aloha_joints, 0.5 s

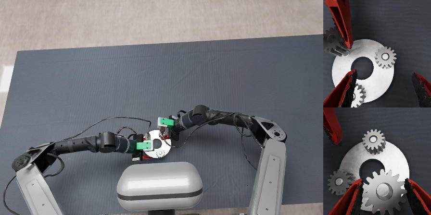R joints 19 148 -78 -3 -45 -18, 416 -28 80, -4 66 -75, 98 -11 -14, 42. L joints -18 140 -56 22 47 12, 342 41 100, 1 -65 -76, -99 8 -8, 62. Camera 75 -12 1193, 39 -1 -92, -7 -100 -2
[-0.308, 2.450, -0.977, 0.383, 0.822, 0.215, 0.64, 0.339, 2.587, -1.361, -0.044, -0.788, -0.308, 0.43]

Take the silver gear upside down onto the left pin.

[-0.165, 2.421, -0.803, 0.783, 0.728, 0.752, 0.64, 0.292, 2.425, -1.251, 0.233, -0.703, 0.236, 0.26]
